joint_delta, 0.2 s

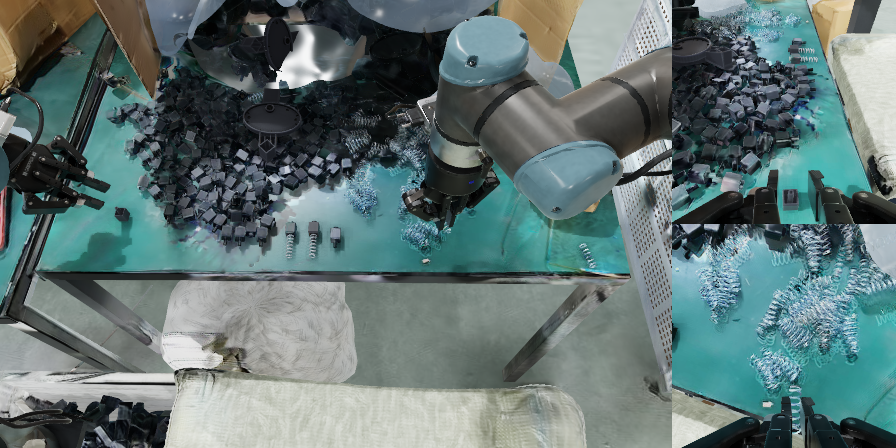R joints 121 -77 115 -129 -90 -169, 365 -103 82, 0 0 -100, 33 -94 0, 11. L joints 93 -77 132 -140 -135 -84, 410 441 78, -2 -70 -71, -100 3 0, 28. Camera -1 -10 716, 49 9 -87, 5 -100 -7

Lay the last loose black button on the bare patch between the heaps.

R594582409508500709490 L500500500500500500501
